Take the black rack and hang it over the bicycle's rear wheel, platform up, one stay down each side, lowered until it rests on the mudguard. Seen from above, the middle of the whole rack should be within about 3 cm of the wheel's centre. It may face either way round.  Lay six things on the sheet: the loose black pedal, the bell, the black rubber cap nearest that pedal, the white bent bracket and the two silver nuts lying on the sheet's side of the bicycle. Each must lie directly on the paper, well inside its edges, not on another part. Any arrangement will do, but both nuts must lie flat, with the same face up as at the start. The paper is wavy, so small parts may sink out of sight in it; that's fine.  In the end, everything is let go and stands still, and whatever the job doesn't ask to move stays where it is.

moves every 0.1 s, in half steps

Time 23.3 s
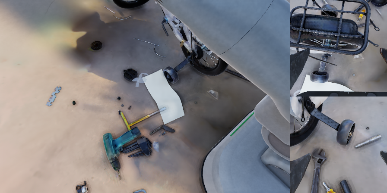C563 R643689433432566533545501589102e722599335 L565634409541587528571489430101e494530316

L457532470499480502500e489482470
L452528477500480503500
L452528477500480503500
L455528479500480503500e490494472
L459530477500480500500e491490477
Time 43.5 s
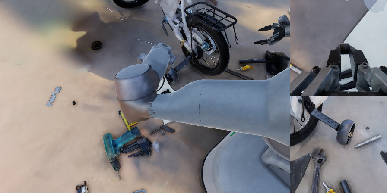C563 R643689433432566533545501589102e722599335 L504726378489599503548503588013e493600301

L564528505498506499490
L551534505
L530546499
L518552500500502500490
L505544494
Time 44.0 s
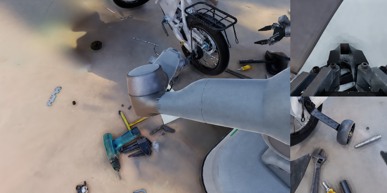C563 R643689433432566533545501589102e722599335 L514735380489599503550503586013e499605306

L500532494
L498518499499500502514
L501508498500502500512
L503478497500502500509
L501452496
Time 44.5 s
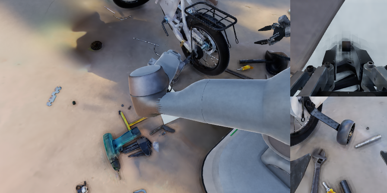C563 R643689433432566533545501589102e722599335 L513735379489599502550504586023e498605305

L500432484500500500506
L499424467501500498506
L497432445501502498511
L497440436501502498509
L504468461500502497506
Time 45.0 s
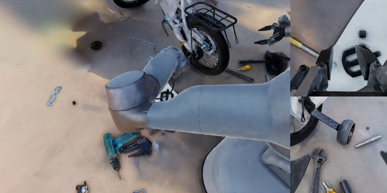C563 R643689433432566533545501589102e722599335 L511719368489599502549504587034e488596293

L509490489
L507500501
hold
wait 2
L496496470500496500500
L490494441500490500500
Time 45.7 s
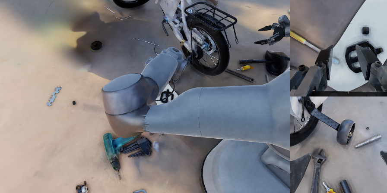C563 R643689433432566533545501589102e722599335 L510717364489599502548503588035e487595289

L488494426500486497500
L501498453498492496500
L500496455500492497500
L494494439500490497500
L489494421500486497500
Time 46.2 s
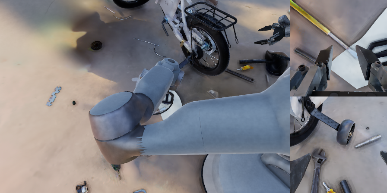C563 R643689433432566533545501589102e722599335 L507716348491600501538502592035e484591276

L498496451500492497500
L501496450498492496500
L497494439500488497500
L489496424498486499500
L501498450500492497500
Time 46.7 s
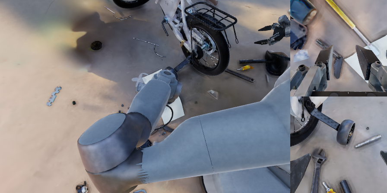C563 R643689433432566533545501589102e722599335 L505714334492600500529502596035e483587262

L498498451500492497500
L494498437500488497500
L489498421500486497500
L498500448500490497500
L498502451497490497500
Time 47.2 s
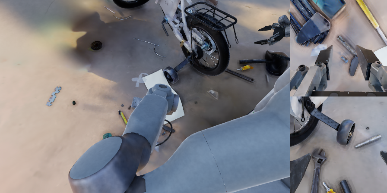C563 R643689433432566533545501589102e722599335 L502714320495600499520502598035e484582250

L496502441500488497500
L487502423500486497500
L496504444498490499500
L496504449498492499500
L496506441500488497500
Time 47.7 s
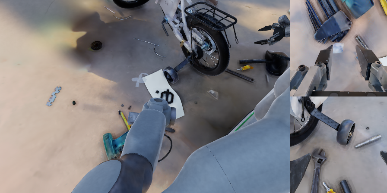C563 R643689433432566533545501589102e722599335 L500714306496600499510501600035e486578240

L490510420498486496500
L496508446500492497500
L493508447498490499500
L490510438498488499500
L487514420497486497500
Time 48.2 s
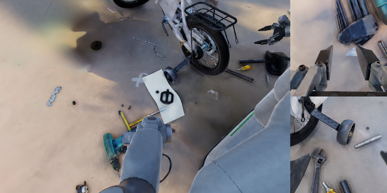C563 R643689433432566533545501589102e722599335 L497716291498600499499501600035e489572231

L493510444497490497500
L490512444498490499500
L490514438500488497500
L486518416497486497500
L490512444498490499500
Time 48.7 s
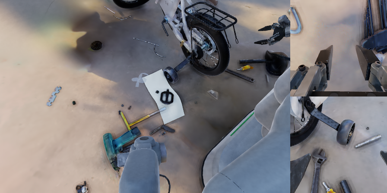C563 R643689433432566533545501589102e722599335 L495719276501600499489501599035e492568225

L490514444496490499500
L490516438498488499500
L487518423498486499500
L491512440497490497500
L491510452497492497500
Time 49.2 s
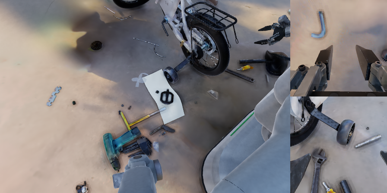C563 R643689433432566533545501589102e722599335 L493723263503600498480502598035e494566223

L490510460500492500500
L492510454497494500500
L497508461498496499500
L495506472498496499500
L495504472
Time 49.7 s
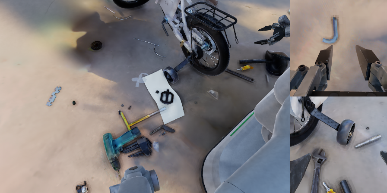C563 R643689433432566533545501589102e722599335 L491724256504600498475503597035e494565222

L497504479500496500500
L498504477
L498504475498496499500
L497504479
L497502485
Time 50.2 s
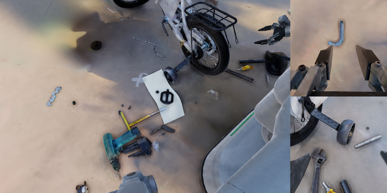C563 R643689433432566533545501589102e722599335 L490725252504600499473502596035e495564221

L499500489
L501500493
L500500494
L500500494
L500500494
L501500496
hold
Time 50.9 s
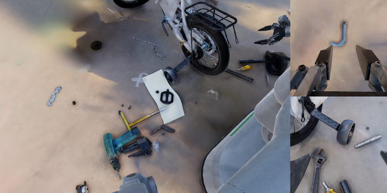C563 R643689433432566533545501589102e722599335 L490725251504600498473503596035e495565221

hold
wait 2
L497518500
L496538502
L497546500499502502500
L494546498
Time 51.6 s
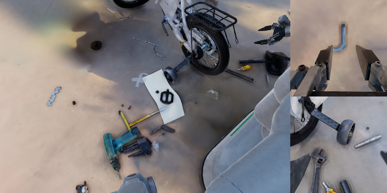C563 R643689433432566533545501589102e722599335 L490732252504600498473503596035e493570225

L497540497
L497534497
L498530496
L498526499
L498514499500502500464e505516497
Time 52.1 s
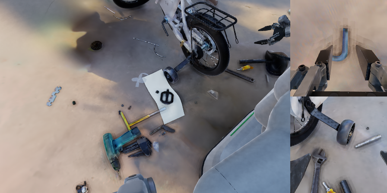C563 R643689433432566533545501589102e722599335 L490740251504600498474503597030e491576229

L498506499500502500464e508508491
L498502499498498499477
L497500500500498500494
L497500503500500500494
L499500502500500500494
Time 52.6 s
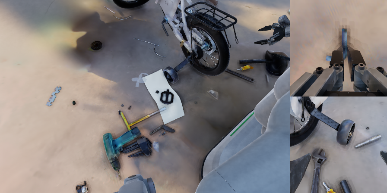C563 R643689433432566533545501589102e722599335 L490740251504600498474503596007e492576228

L499476504
L499452507
L507440538
L516438567
L522440591
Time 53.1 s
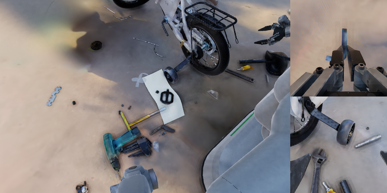C563 R643689433432566533545501589102e722599335 L491728257504600496473504596007e493569224

L521442589
L522446591
L522446591
L522444588
L521444589
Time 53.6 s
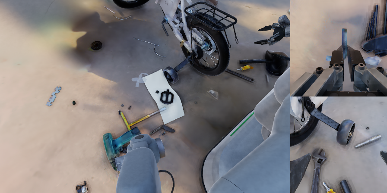C563 R643689433432566533545501589102e722599335 L496714278504600497473504596007e493567224

L514466557
L507488525
hold
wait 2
L506504529
L513508559
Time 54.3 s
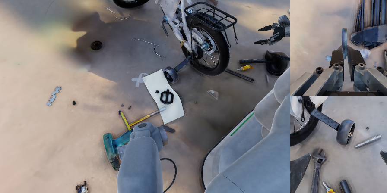C563 R643689433432566533545501589102e722599335 L498712286504600497473504596007e492569226

L513508580503504500494
L503504548
L503504548
L506508561
L510508580502504501494e493552539
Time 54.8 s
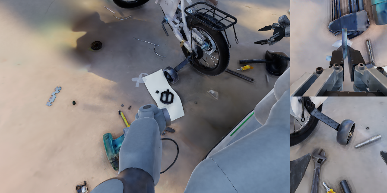C563 R643689433432566533545501589102e722599335 L501714302504600498476503597007e488578235

L504504551e501540520
L509508548
L508510558
L513510577501502498494
L502506552e506540524
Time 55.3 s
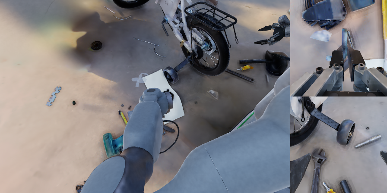C563 R643689433432566533545501589102e722599335 L504716316504600498477503597007e488588245

L502506549e511546520
L511512557500500500494
L515512577
L503508548
L499506550502502501494e515542526
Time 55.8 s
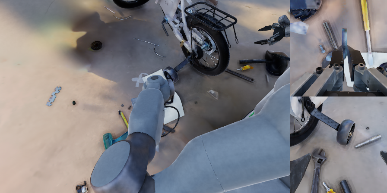C563 R643689433432566533545501589102e722599335 L506718330504600498478503598007e489598254

L504510559e521552537
L518512577
L508510546
L501508548499500502494
L504512559e522540548
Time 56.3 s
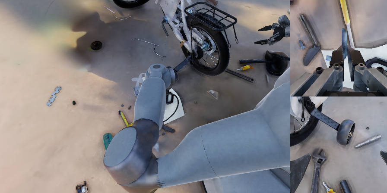C563 R643689433432566533545501589102e722599335 L509720344504600497479504598007e493607264

L513512577502502501494e528546556
L508512546
L505512544498502499494
L506512558
L511512576
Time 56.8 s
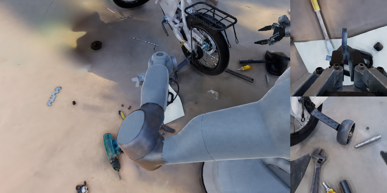C563 R643689433432566533545501589102e722599335 L512723360504600497481503598007e498614277

L505510546e523522538
L502512544500502500494e523520538
L508516558
L512514571
L502508549
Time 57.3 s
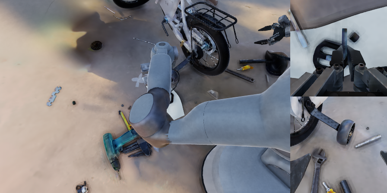C563 R643689433432566533545501589102e722599335 L515726375505600498482503598007e504618291

L498510538500500503494
L502514547
L510520556500502500494
L504528551
L498542530
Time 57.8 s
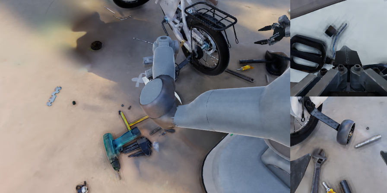C563 R643689433432566533545501589102e722599335 L517731387504600498483503599000e510620303

L497552519
L500500500500500500500
L500500500
L499504513
L503506508
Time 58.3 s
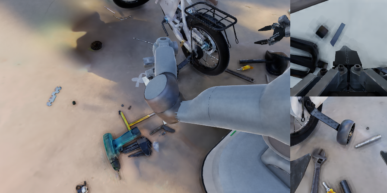C563 R643689433432566533545501589102e722599335 L517734389504600498483503599000e513620307

L500502500
hold
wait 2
L500500497500510500534
L500498494500522500534
L497496492502530501521
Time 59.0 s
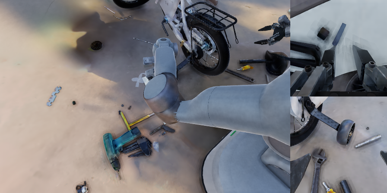C563 R643689433432566533545501589102e722599335 L517735388504600497494503600028e512620306

L497494492502536501500
L498494490499538502493
L497492492499538502494
L497492492502538501490
L495494490502538501493
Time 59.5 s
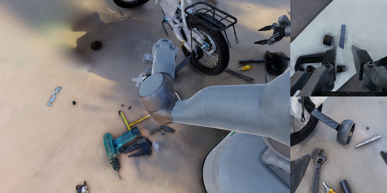C563 R643689433432566533545501589102e722599335 L516734385503600496529503596021e508617305

L500496494500522500500
hold
hold
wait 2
L500516500
L500532500
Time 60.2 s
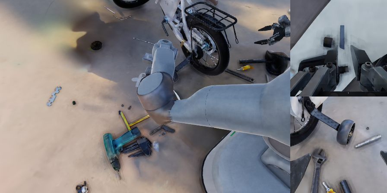C563 R643689433432566533545501589102e722599335 L516735386502600497535502594019e508616305

L500528494
L499522492
L498522499
L501516496499498502481
L500508494499498502481
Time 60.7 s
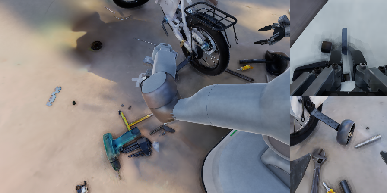C563 R643689433432566533545501589102e722599335 L516739385502600497534502594009e510618307

L500504497499500502491
L501504496500500500494
L501502496498500499494
L501502496498500499494
L496482505
L492460512
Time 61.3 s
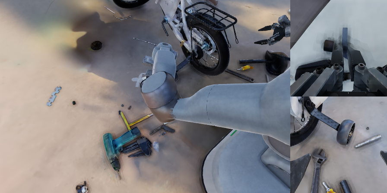C563 R643689433432566533545501589102e722599335 L516738385502600495534504594007e510617307

L493466515
L495484512
hold
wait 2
L502500501500488500494
L503500503500476500494
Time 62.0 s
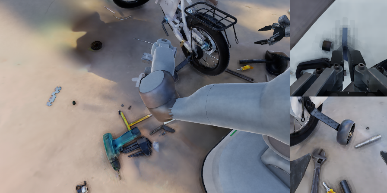C563 R643689433432566533545501589102e722599335 L515734386502600496528503596007e509617307

L507502504500468500494
L509502505500464500494
L509504505500462500494
L507506504500462500494
L507510504501464498494
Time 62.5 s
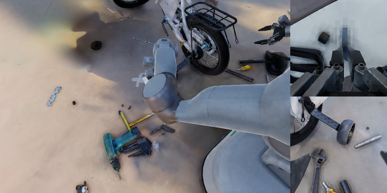C563 R643689433432566533545501589102e722599335 L517735387503600497495503600008e512620307

L507514504501468498494
L504520501500482500494
L504524501
L500514500500498500514
L498504499500498500512
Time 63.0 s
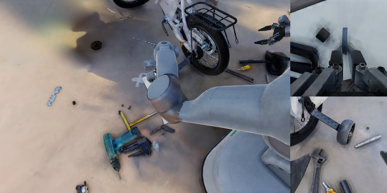C563 R643689433432566533545501589102e722599335 L518739388503600498484503599012e514621307

L499474502500500500509
L499446502
L482426500501500498507
L468418494503500500507
L448424481503500500514
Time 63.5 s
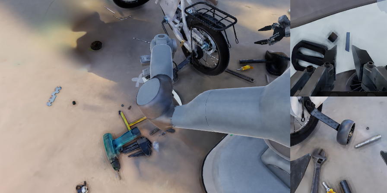C563 R643689433432566533545501589102e722599335 L512725384504600497483504598025e507618301

L444430476503502500511
L464458487502502501507
L493484505
L509496508
L503498503
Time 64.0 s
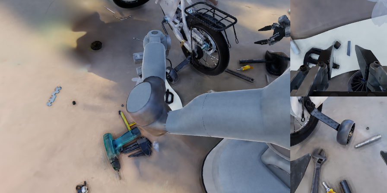C563 R643689433432566533545501589102e722599335 L506718382503600497484503599033e501614296

hold
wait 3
L492502501502504501500e496496499
L472510499502514504500e487486499
L444520494503524508500e477472502
L418526485504532511500e467460501
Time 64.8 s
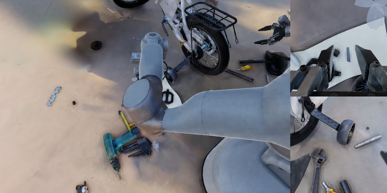C563 R643689433432566533545501589102e722599335 L500721382500600500498500600033e498610297

L399530470501540511500e463450500
L391528458499542507500e460444500
L388520443496538505500e463440497
L389512430494534500500e464440495
L401504425494528498500e468444494
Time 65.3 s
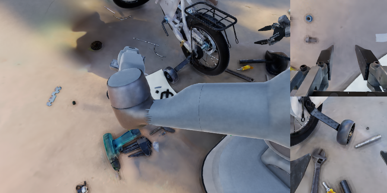C563 R643689433432566533545501589102e722599335 L477726370499600500534501594033e489596296

L411496426493520496500e475450492
L433492437493514496500e481462494
L456492462496506499500e490478496
L482496484e496492499
L496500499
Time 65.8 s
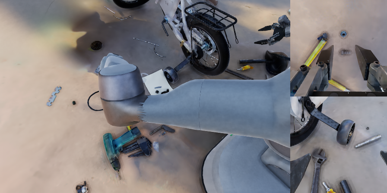C563 R643689433432566533545501589102e722599335 L465725359501600495543504590033e486590295

hold
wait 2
L497518503501496498500
L497536503500490500500
L498542496499490502500
L497536497e518540500
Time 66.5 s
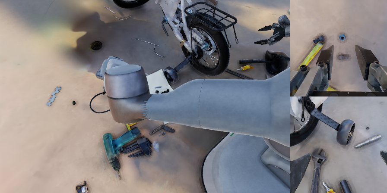C563 R643689433432566533545501589102e722599335 L465731359501600495539504592033e488594297

L494528498e517538496
L500518497501496498500
L501514498
L500514500
L501518498
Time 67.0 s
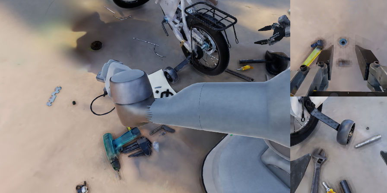C563 R643689433432566533545501589102e722599335 L465735360502600496537503593033e491599298

L500518497
L498516496
L498516496e513522501
L500510497e510518498
L504506498
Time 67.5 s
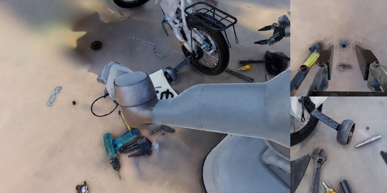C563 R643689433432566533545501589102e722599335 L465738359502600496538503593033e493602298

hold
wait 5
L498506499
L498512499
L501510498500500500467
L500504497500500500467
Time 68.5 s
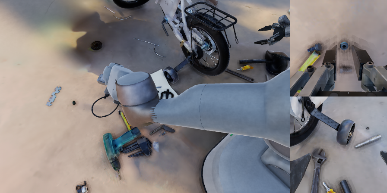C563 R643689433432566533545501589102e722599335 L465740359502600496537503593016e494603299

L498500499500500500479
L500500500500500500491
L500500500500500500491
L500500500500500500491
L503474500
L506448500
L534430506
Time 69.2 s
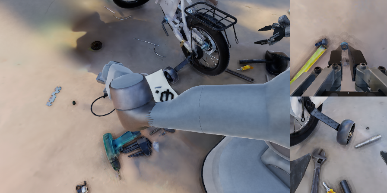C563 R643689433432566533545501589102e722599335 L465734357501600495536505593010e491600294

L570428511
L599434511
L601438511e485488450
L562462508e496500468
L529486509
